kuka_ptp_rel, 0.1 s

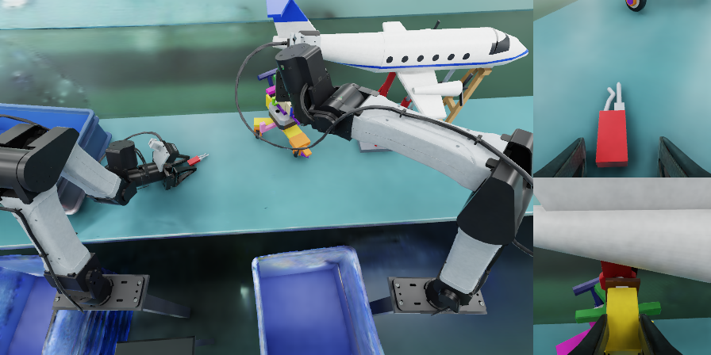R joints 50 111 100 -16 42 20, 437 -60 285, 94 7 -34, 6 -100 -3, 20. L joints -6 115 30 53 45 24, 359 242 12, 52 -77 -38, -83 -56 1, 46. Camera -85 -3 714, 49 1 -87, 1 -100 -1

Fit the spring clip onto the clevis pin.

R: GRIP(17.1)
L: PTP_REL {A1 0.05, A2 -0.10, A3 -0.06, A4 -0.10, A5 0.03, A6 0.02}
L: GRIP(46.3)
